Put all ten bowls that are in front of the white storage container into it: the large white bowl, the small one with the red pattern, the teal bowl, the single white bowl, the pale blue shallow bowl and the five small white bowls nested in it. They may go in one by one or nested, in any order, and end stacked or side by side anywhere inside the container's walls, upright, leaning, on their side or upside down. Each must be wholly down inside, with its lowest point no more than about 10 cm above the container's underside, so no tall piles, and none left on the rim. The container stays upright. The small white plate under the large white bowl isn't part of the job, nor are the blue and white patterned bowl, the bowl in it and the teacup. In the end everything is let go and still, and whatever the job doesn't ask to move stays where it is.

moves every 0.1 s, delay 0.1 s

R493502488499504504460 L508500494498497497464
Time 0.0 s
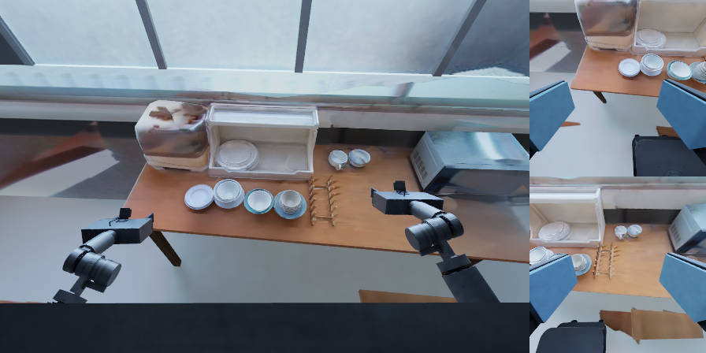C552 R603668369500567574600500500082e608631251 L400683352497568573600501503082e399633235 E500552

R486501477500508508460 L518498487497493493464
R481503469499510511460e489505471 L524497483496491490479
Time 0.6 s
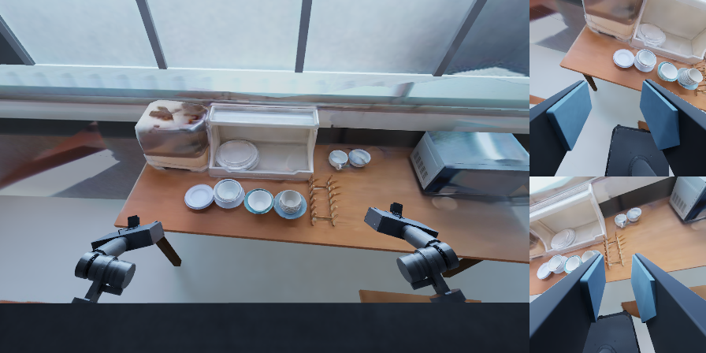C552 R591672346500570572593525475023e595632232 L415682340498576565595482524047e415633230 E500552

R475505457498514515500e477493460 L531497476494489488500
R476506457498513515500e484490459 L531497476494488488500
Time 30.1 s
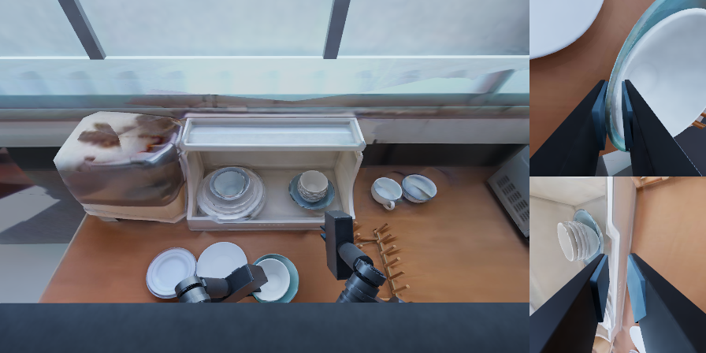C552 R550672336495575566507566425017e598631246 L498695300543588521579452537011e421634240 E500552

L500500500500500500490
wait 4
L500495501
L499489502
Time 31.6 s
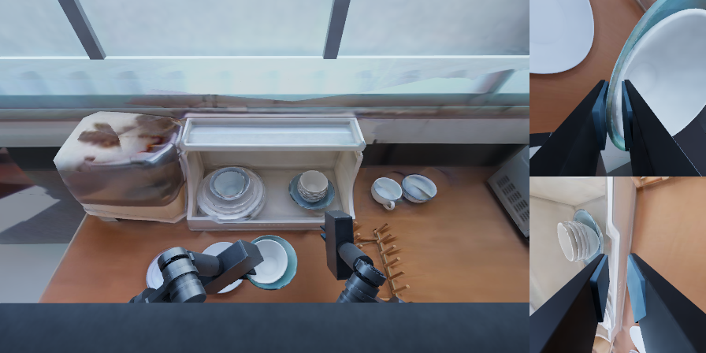C552 R550672336495575566507566425017e598631246 L493670309542588523577452542011e425632249 E500552

L481489550500487500491
L481496552501486500491e488494533
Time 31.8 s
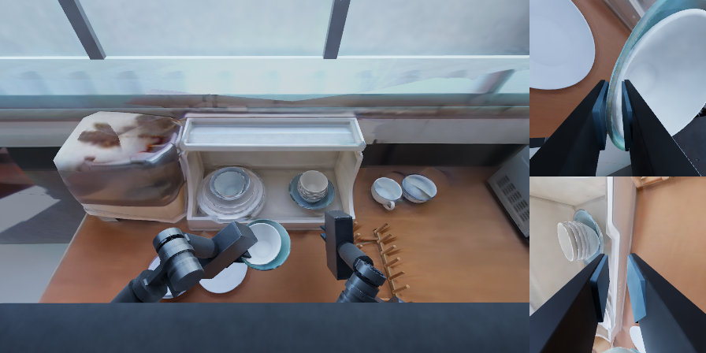C552 R550672336495575566507566425017e598631246 L489667320540588527573452549011e426630256 E500552

L480499551501485500491e483492536
L478500551501486500491
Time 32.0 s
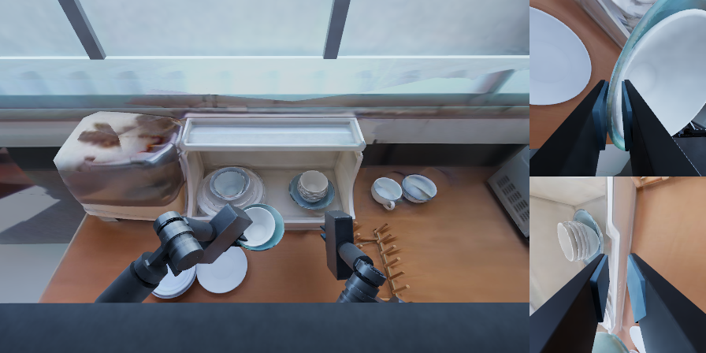C552 R550672336495575566507566425017e598631246 L485667331536588531567452557010e424629262 E500552

L478500552500486500491
L479500550500486500491
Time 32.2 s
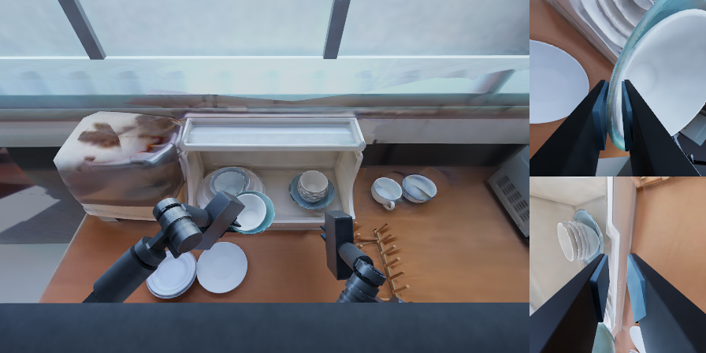C552 R550672336495575566507566425017e598631246 L480667342533588535560452564010e423626268 E500552

L480499550500486500491e489484535
L480499551500486500491e487481538
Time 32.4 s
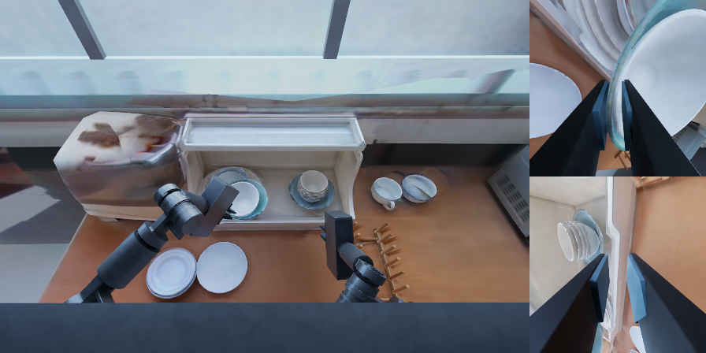C552 R550672336495575566507566425017e598631246 L477667353530588538552452571010e421623275 E500552

L480501546501488501491
L482501543501488500491
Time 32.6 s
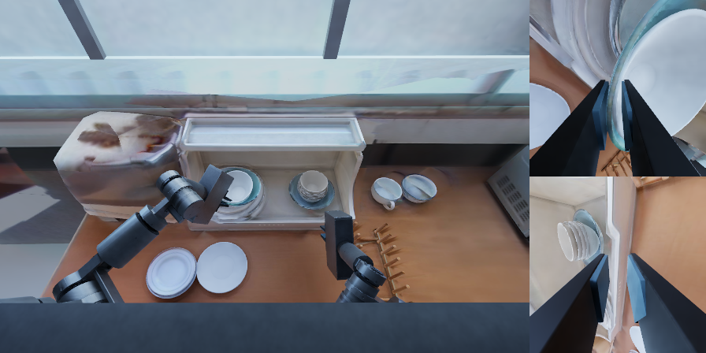C552 R550672336495575566507566425017e598631246 L471668363525588541545452575010e420619281 E500552

L487509532500491500491
L490517525500494500491e493487519
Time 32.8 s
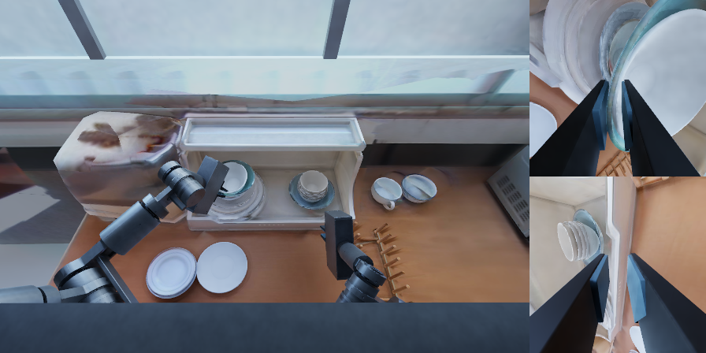C552 R550672336495575566507566425017e598631246 L468669371522587543539452578010e420616285 E500552

L494520513500496500491e490491514
L495520508
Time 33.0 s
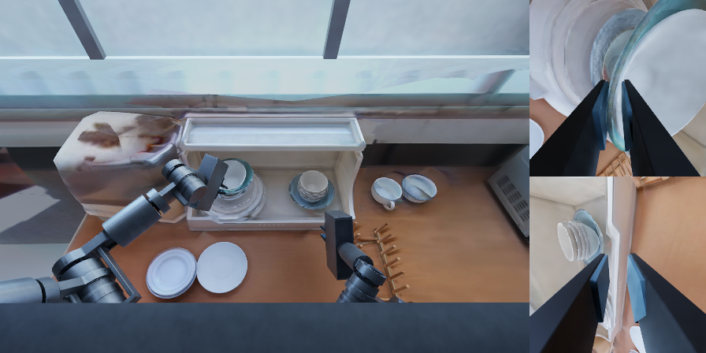C552 R550672336495575566507566425017e598631246 L467673374521587544536451579010e419614288 E500552

L498516502
L499511500
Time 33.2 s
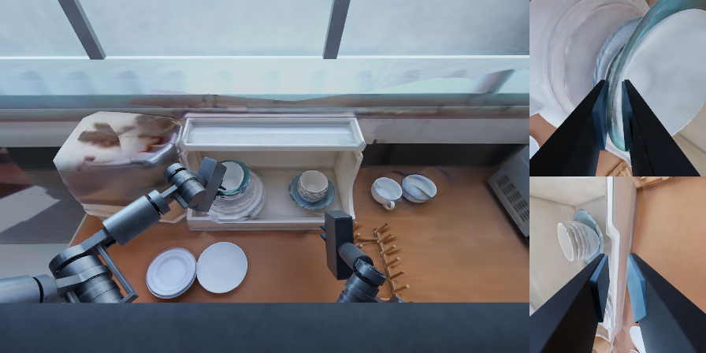C552 R550672336495575566507566425017e598631246 L467677375521587544537451579010e418614288 E500552

L500505500e496498504
Le496497505
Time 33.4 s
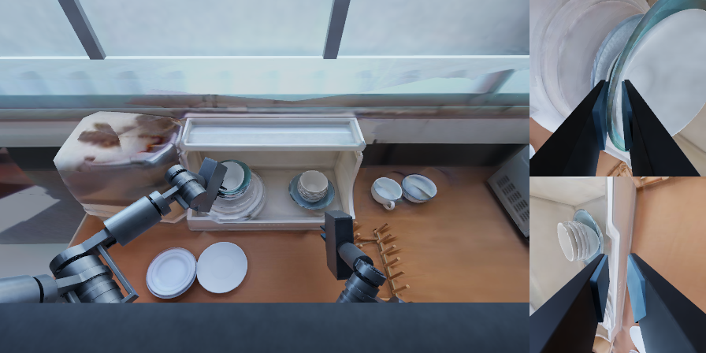C552 R550672336495575566507566425017e598631246 L468677375521587545536450579010e418614289 E500552

hold
hold
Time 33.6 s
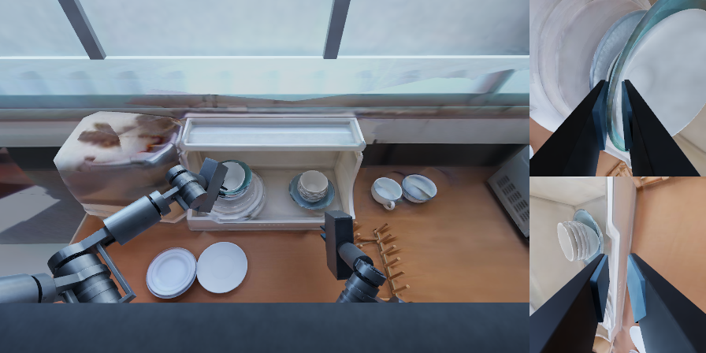C552 R550672336495575566507566425017e598631246 L468677375521587545536450579010e417614289 E500552

hold
L499501500500500500517
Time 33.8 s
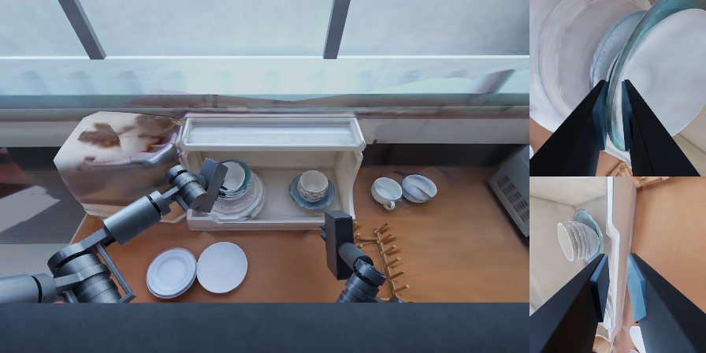C552 R550672336495575566507566425017e598631246 L468677375521587545536450579010e417614289 E500552

L499501500500500500517
L500500500500500500509
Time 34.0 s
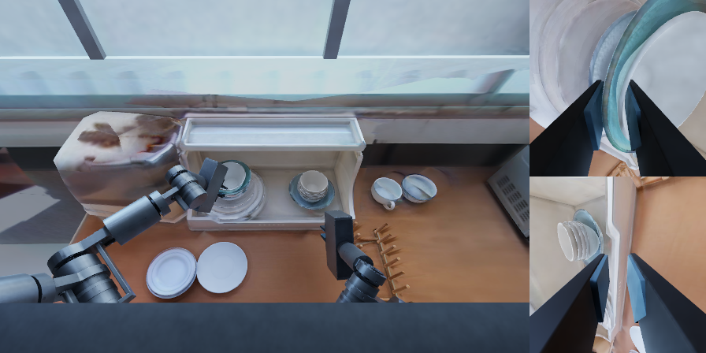C552 R550672336495575566507566425017e598631246 L467677376521587545536450579026e417614289 E500552

hold
hold
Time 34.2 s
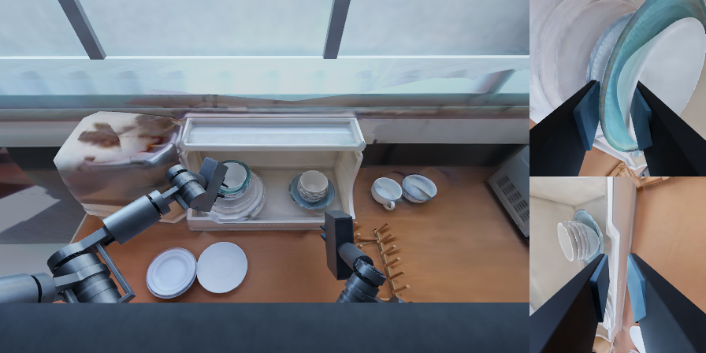C552 R550672336495575566507566425017e598631246 L467677376521587545536450579026e417613289 E500552

hold
L498493496
L496486493
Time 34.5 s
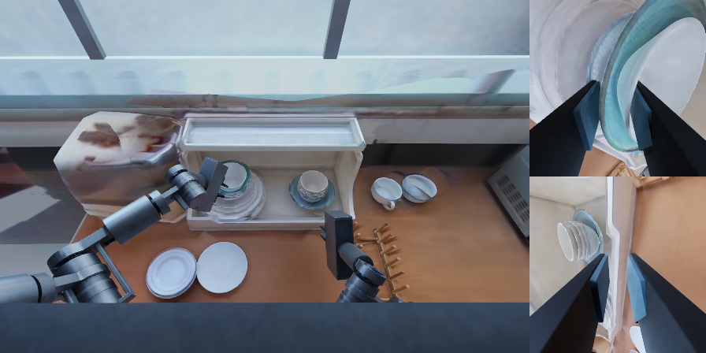C552 R550672336495575566507566425017e598631246 L467676375521587545536450579026e417614289 E500552

L494478488
L493472484
